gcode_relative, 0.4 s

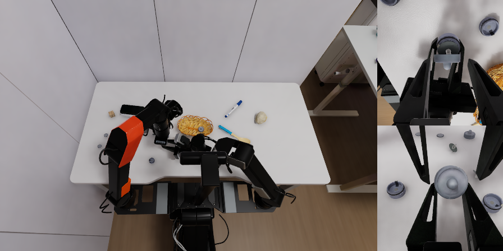R 231 145 55, 27 95 -16, 96 -27 0, 26. L 232 141 89, 0 1 -100, 99 -14 -1, 42. Camera -167 38 937, 49 -1 -87, 0 -100 1

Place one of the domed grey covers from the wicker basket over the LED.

T1 G91 G1 X0.0 Y0.0 Z0.0 A0.0 B0.0 C0.0 S0.4
T2 G91 G1 X-0.5 Y-0.8 Z-9.9 A0.0 B0.0 C0.0 S42.8
